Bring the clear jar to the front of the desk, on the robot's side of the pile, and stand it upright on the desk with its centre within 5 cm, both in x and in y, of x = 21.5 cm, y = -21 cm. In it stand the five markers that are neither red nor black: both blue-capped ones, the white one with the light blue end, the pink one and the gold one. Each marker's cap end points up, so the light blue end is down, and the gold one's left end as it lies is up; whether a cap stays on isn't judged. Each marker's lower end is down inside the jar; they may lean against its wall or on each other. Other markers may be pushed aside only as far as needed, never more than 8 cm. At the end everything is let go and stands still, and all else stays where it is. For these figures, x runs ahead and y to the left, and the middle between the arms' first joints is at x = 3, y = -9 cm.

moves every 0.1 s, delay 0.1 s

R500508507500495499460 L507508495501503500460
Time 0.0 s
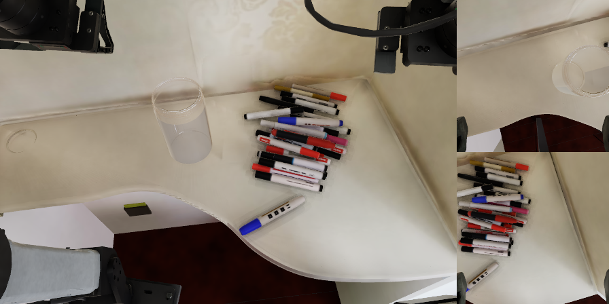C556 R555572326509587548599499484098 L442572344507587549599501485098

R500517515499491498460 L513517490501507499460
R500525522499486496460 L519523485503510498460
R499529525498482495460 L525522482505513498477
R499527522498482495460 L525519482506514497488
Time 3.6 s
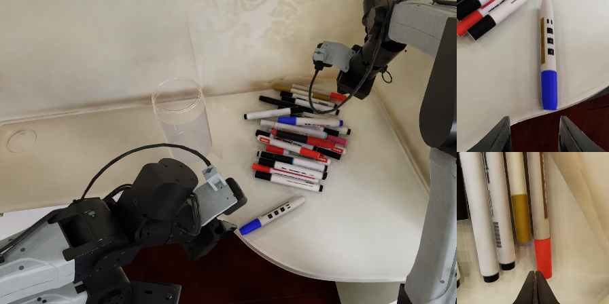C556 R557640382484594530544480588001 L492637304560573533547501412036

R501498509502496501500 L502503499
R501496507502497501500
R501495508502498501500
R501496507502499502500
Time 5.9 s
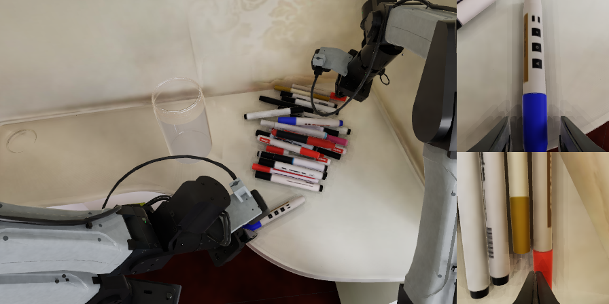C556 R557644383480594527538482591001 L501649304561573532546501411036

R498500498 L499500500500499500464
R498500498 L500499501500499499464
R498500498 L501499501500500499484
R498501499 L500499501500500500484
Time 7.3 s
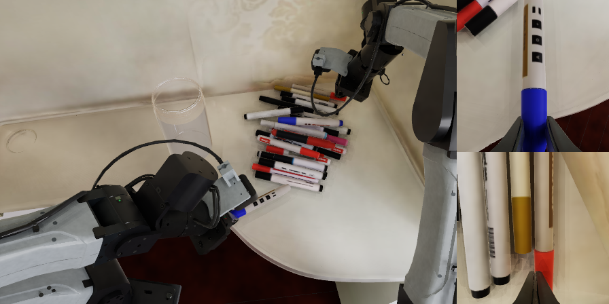C556 R557644383480594527537482591001 L494637308554577534547505412017

L491464515507510503490
L487457520508511504490
L496462516509511500490
L495463516509512501490
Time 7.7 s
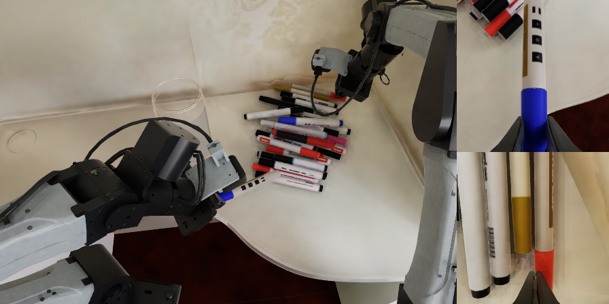C556 R557644383480594527537482591001 L488629313549580534543511411017

L489464515508511504490
L485458521509511505490
L493466516509511502490
L491469516508512503490
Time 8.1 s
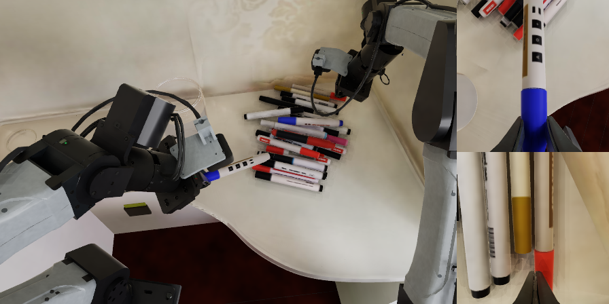C556 R557644383480594527537482591001 L482620319546581536538518409017

L486469515506512505490
L482461521508512506490
L491468516508511503490
L491469516509512503490
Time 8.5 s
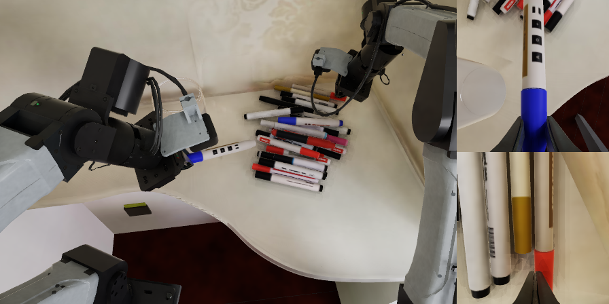C556 R557644383480594527537482591001 L476614323542584535533522408017

L486469516507511505490
L481462522509511506490
L489469517508510504490
L489470516508511504490
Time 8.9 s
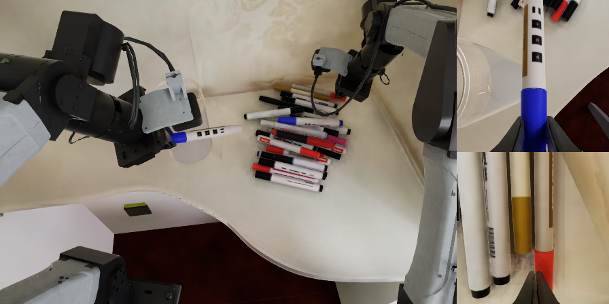C556 R557644383480594527537482591001 L469605329537585537524529407017

L485469516507511505490
L480463522508511506490
L488471517508510504490
L488472517508510505490
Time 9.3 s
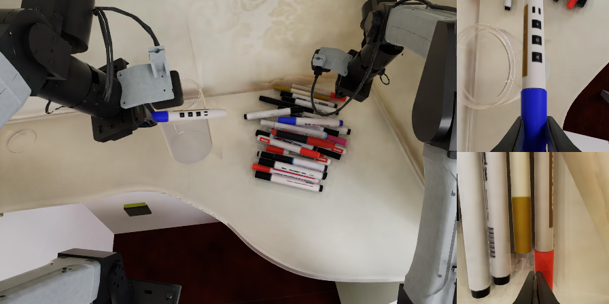C556 R557644383480594527537482591001 L463598334533587537518533407017

L485470516507510506490
L481465520508510506490
L486472516507509505490
L488476513506508505490
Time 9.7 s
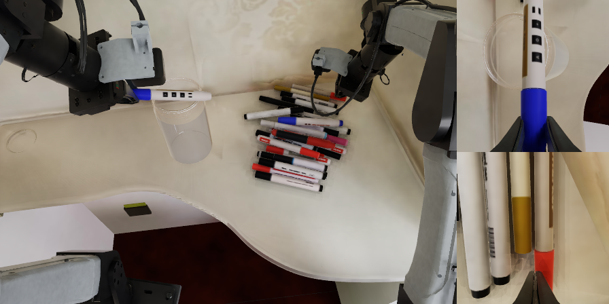C556 R557644383480594527537482591001 L456590340529587540509539408017

L490479511505507504490
L489479512506506504490
L490482510505506503490
L492484508504505503490
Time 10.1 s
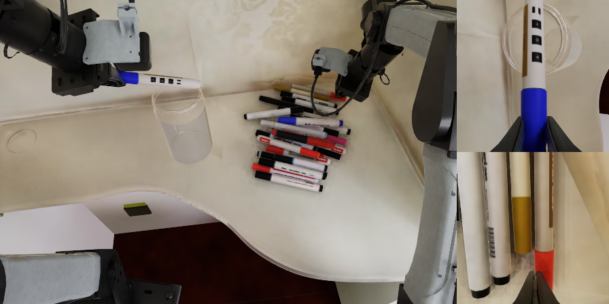C556 R557644383480594527537482591001 L453585343527587541503542409017

L494486507503505502490
L495487506503504502490
L495488506503503502490
L495488505503503501490
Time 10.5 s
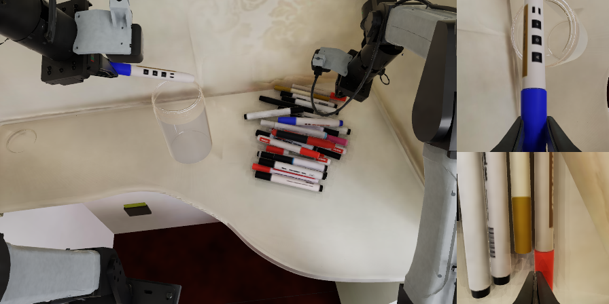C556 R557644383480594527537482591001 L451583345526587542500543410017

L494488505503503501490
L495490504503502501490
L498492503502502500490
L499493502
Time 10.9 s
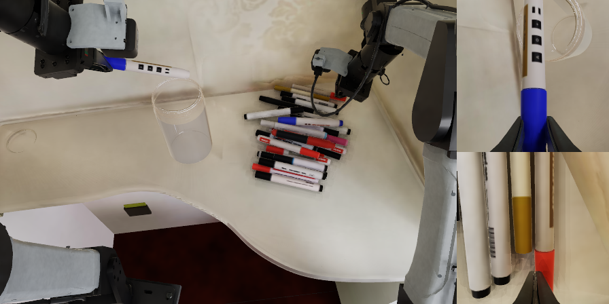C556 R557644383480594526537482591001 L450581346525587542498544410017

L500493501
L500493501
L500493501
L500495501
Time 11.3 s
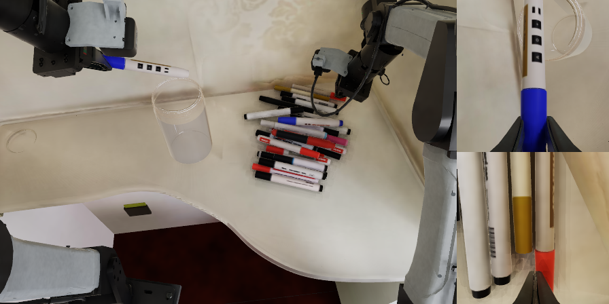C556 R557644383480594526537482591001 L449580346525587543497545411017

L501497501
L502499500
L502499500
hold
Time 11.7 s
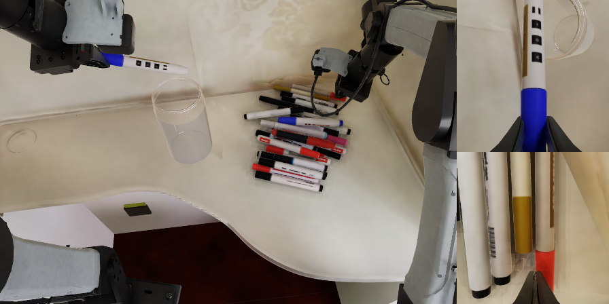C556 R557644383480594526537482591001 L449580346526586543497545411017

hold
hold
hold
hold
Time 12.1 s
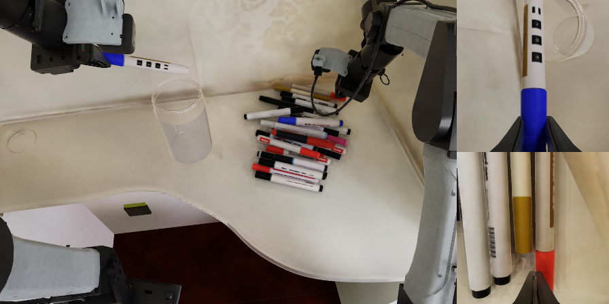C556 R557644383480594526537482591001 L450580346527586543497545411017

R499504499 L498505503498500505490
R497508498498500500500 L497510505496499510490
R497509498 L495517509493499517490
R496509500498499500500 L493521510491498521490
R495512499 L494523511491497524490
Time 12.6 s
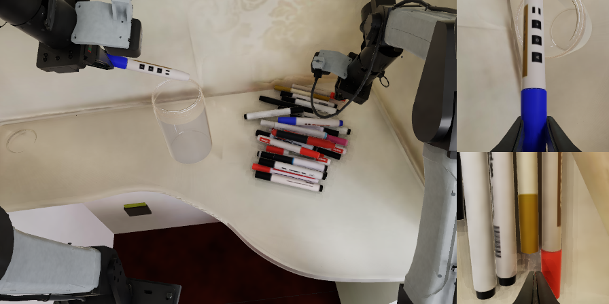C556 R556645382480595525537484591001 L450583348520590539491541409017

R494514499 L495523510491495525490
R494514499 L504523510491495526490
R495514499 L510524511491494526490
R496512500498500500521 L515523513491495525490
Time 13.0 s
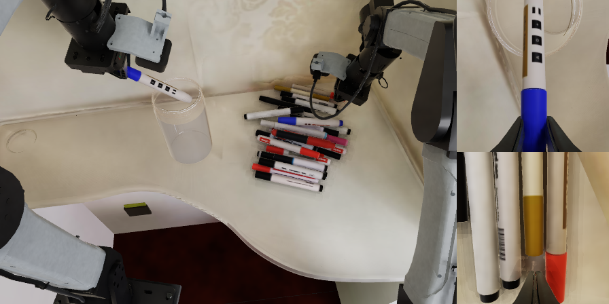C556 R556646381480595525537484592001 L454591351500596527481527405017

R497511501498500500521 L515521514491495525490
R493511503499499500510 L513518512492497524490
R489511506 L512517509493499523490
R486508508501500500500 L509522508495499520490
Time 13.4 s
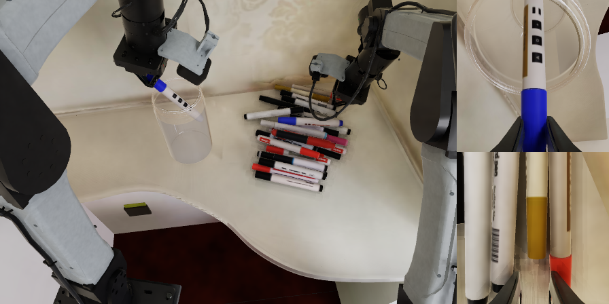C556 R555647381480595524537485592022 L462599353479597513475507403017

R484505511503500500500 L508528510497499518490
R485502511504500500500 L503530507498498514490
R487503509 L500530505499498511490
R492504506 L496524501500499508490
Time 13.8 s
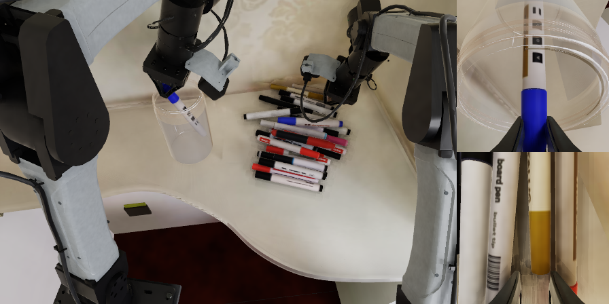C556 R551648383479594526535482592022 L465608355466594506475497403017

R496504504 L496521499499500507490
R498504504 L496514499499500506490
R498504504 L497510499500500506490
R498504504500501500478 L497509500500500506514
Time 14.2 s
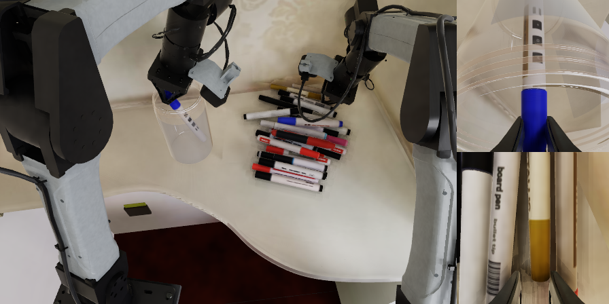C556 R550648384479594526536482592022 L465612355464593505475496403017

R497504504500501500478 L497508499500500506510
R498503504501501500489 L497508499500500506507
R499503504501501500489 L497508499500500505500
R499503504500501500489 L498506500500500504500
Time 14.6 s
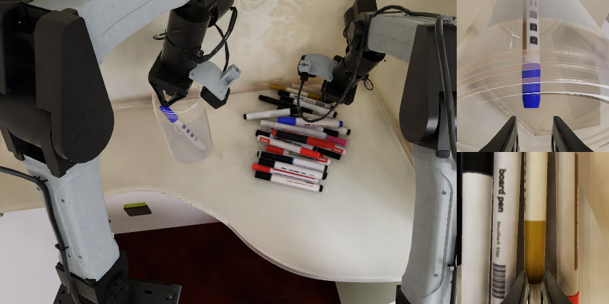C556 R550648384479594526536483592012 L465613355463593505475495403026

R499503503 L498504500
R500498503501501500490 L501490500502501501500
R500493503502501500490 L504478500504502499500
R500484504504501500490 L513470501504503492514
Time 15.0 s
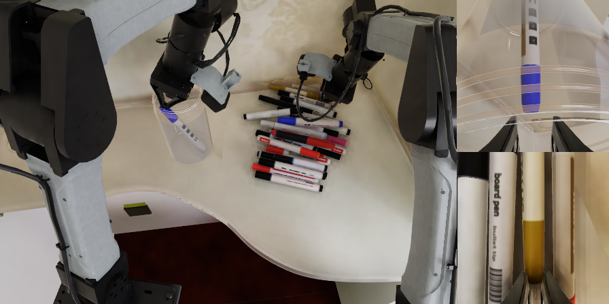C556 R549648385479594527536482592012 L465613355460591505475494403026

R500476506506501500490 L521463503505504485514
R500467506507501500490 L528464502503506478507
R500458506509501500490 L532467499501508473500
R500445500509501500490 L534470497500509471500
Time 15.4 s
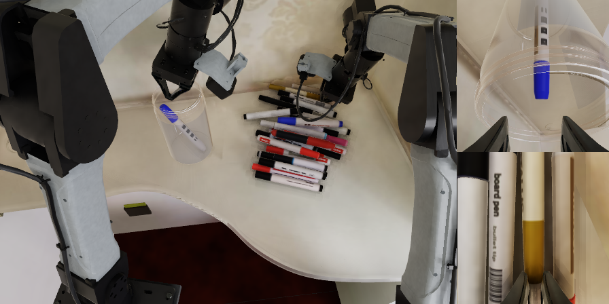C556 R549648385479594527536482592012 L471607357471595509472500404039

R500433493509501500490 L536470496500509469500
R501435493509501501490 L527473496500507475500
R502443482508500501490 L526474496501507475500
R503455469506499502490 L528474497501508473500
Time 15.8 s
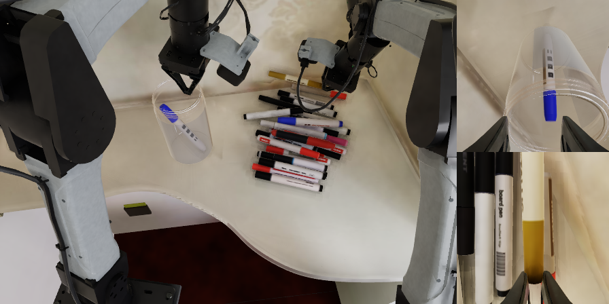C556 R548637384479593532537477590012 L478604356490599506467503406039

R503466472505499502490 L523475497502507477500
R503461472507498502490 L526474499503507475500
R503458469507498503490 L530473499504507473500
R503463472506498503490 L524474498503506476500
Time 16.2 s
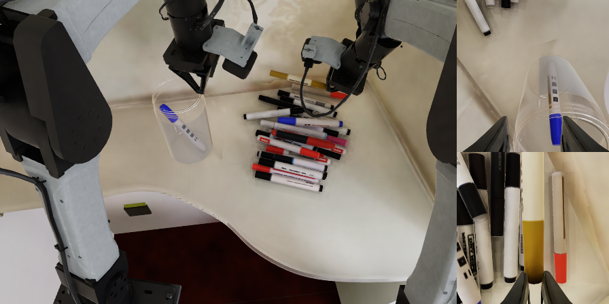C556 R548630374479592533537476590012 L486603356511599504464508407039

R502460472508498503490 L525474495502507475500
R503461467507498504490 L527476495501508474500
R504467471506498503490 L523478494502507477500
R505463471507498503490 L524479493501508476500
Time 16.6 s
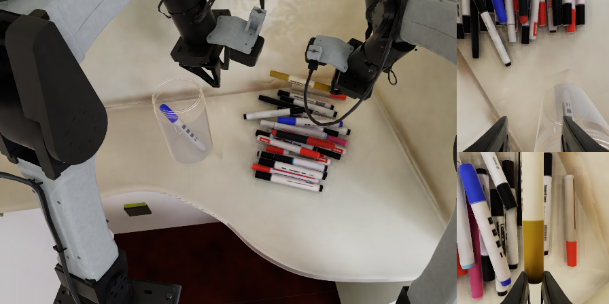C556 R547621367476590537537473589012 L493601357530595502462514409039

R505463465507498503490 L526477493501508474500
R505469469505498503490 L522477494501507477500
R504466468506497503490 L523476492501507476500
R505467464506497503490 L527475493501508473500
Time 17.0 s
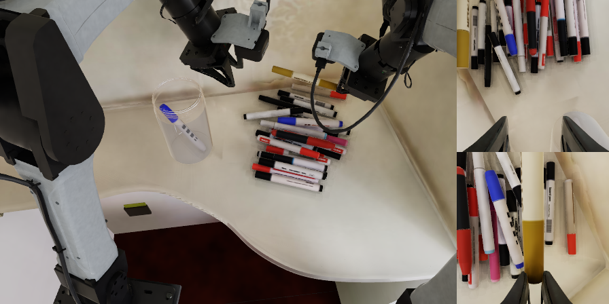C556 R547614360474588541537470588012 L499600357546589499461519410039

R505473467505498503490 L521475493501507477500
R504468467507498503490 L523473492501507475500
R503470465506497503490 L524474494502507474500
R503475467505497503490 L520475493501507477500
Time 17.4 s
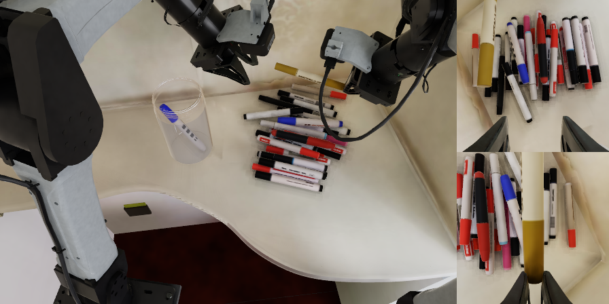C556 R547608352472586543537468587012 L506600357560580497461525411039

R501475473505497502490 L522473491500507476500
R499480476504498502490 L524473493501507475500
R499485480503498502490 L519476491500506478500
R498488484503498501490 L517479488500505484500
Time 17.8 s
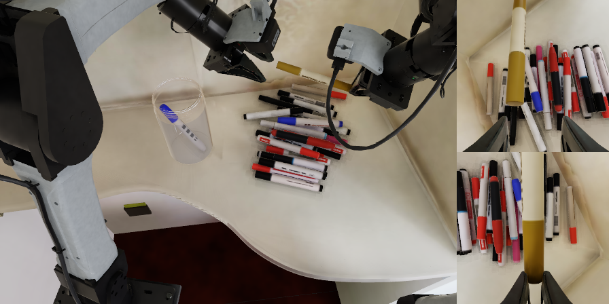C556 R547601346470584546537466586012 L513599357574567493462532413039

R497492487502498501490 L516481488500503489500
R497493489 L514481488500502491500
R497493489 L513481487500502492500
R496493490 L511480488501502493500
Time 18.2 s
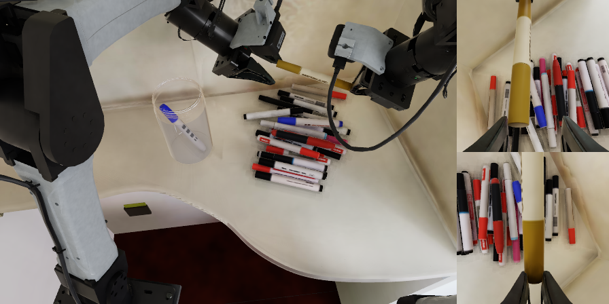C556 R547601346470584546537466586012 L516600356577564492463533413039

R497493490 L510479489501502493500
R497493491 L510479490502502493500
R498492491 L509479490502502494500
R499493491 L506479491502502494500
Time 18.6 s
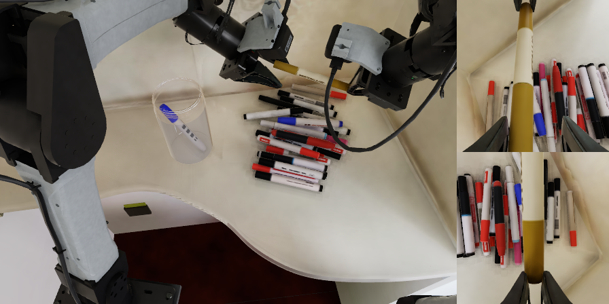C556 R545601346469584545536466587012 L519601355577563491463532413039

R500492491 L503478492502501494500
R500492491 L502478493503501494500
R500492491 L501478493503501494500
R501493491 L501478493503502494500
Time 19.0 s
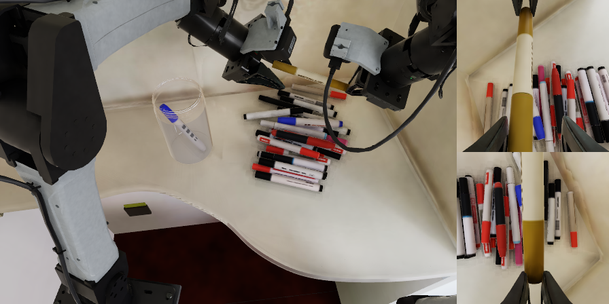C556 R545600345469584545537466587012 L519600354577563491464532413039

R501493492 L502481494502502495500
R501497494 L502488496501502496500
R501501496 L501495498
R501503498 L501497500
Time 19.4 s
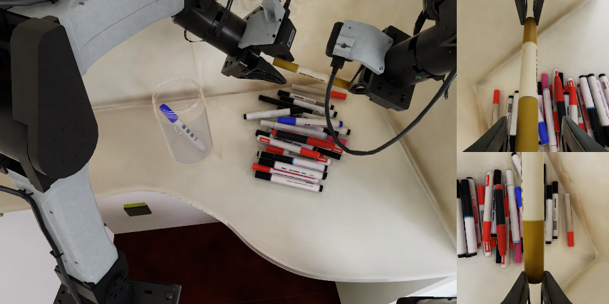C556 R545598344469583547537464586012 L520596353580560491464535414039

L500498500
hold
hold
hold
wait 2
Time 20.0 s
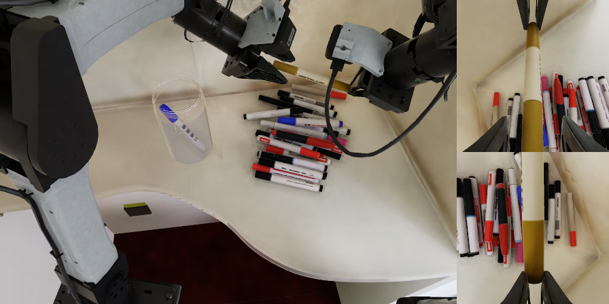C556 R545599343469583547536465586012 L520596353580559491464535414039

L495498503
L491496505
L494495504
L496496506
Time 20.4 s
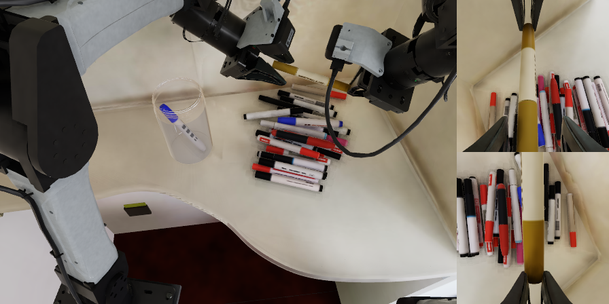C556 R545599343469583547536465586012 L519595352580559490463535414039

L498499505
L498500504
L498500504
L498501504
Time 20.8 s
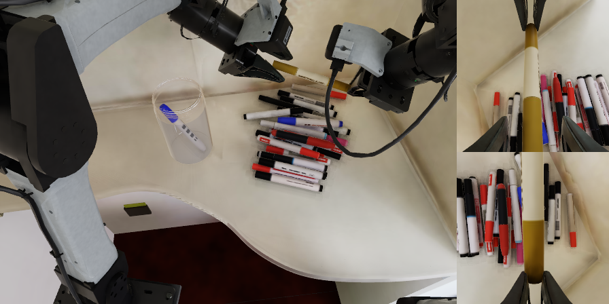C556 R545599343469583547536465586012 L519594353580559490463536414039

L499501503500499500460
L500502502499500500460
L500503501499500500485
L500502501499500500488
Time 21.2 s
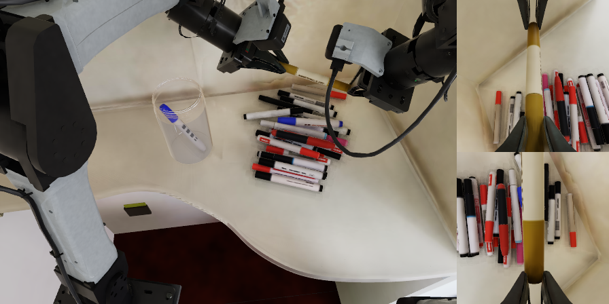C556 R545599343469583547536465586012 L518594353580559491464536414013

L501502501499500500488
L501502501499500500488
R500500500500500500517 L501502501
R500500500500500500517 L501502501
R500500500500500500513 L501503501
L500503500
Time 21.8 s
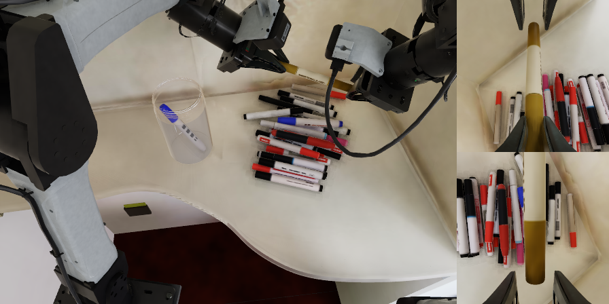C556 R545599343469583547536465586027 L518594353580559491464536414013

hold
hold
R504498498 L486498504
R508496495 L473496508
R510499498500500500500 L462492507503496503490
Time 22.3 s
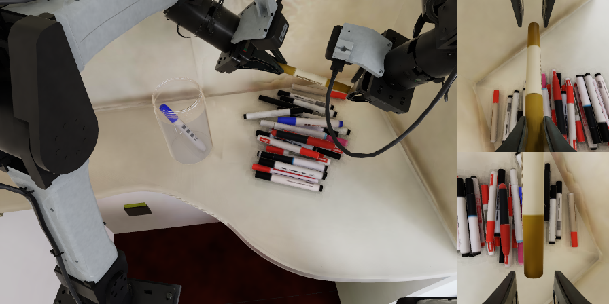C556 R546599342469583546536466587027 L514594354580559490464532412013

R510502502499499500500 L460490503507494506490
R508506504498498500500 L463488496508493508490
R505517510496496499500 L460485489509491511490
R502526518494495499500 L456486486508489513490
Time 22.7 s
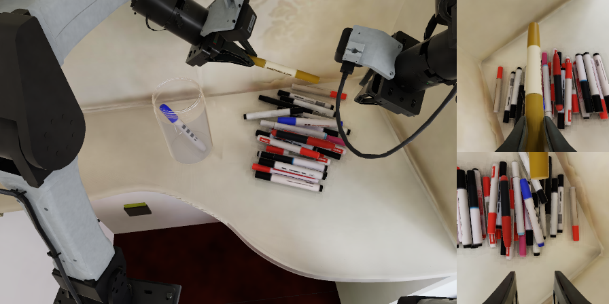C556 R548600342469584544535467588027 L502591357578563499470535411013

R501530521493494499500 L456491486507489514490
R501528524494494499500 L455494488506488515490
R501524527496494498500 L454496488506487516490
R501522528497494499500 L455496488505488516490
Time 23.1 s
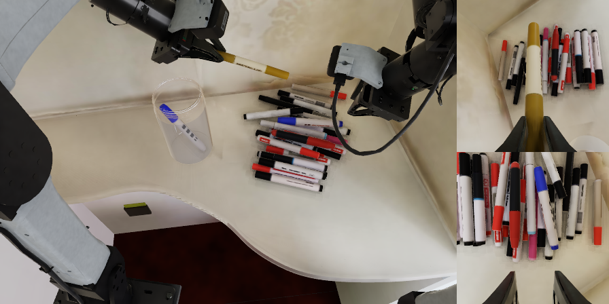C556 R548611345467589533530477593027 L491587354570570511476537410013

R501524527497494499500 L454495487505487516490
R501525528496494498500 L453495487505487516490
R501525527496494498500 L454496487505487516490
R501527527496494498500 L454496486505487516490
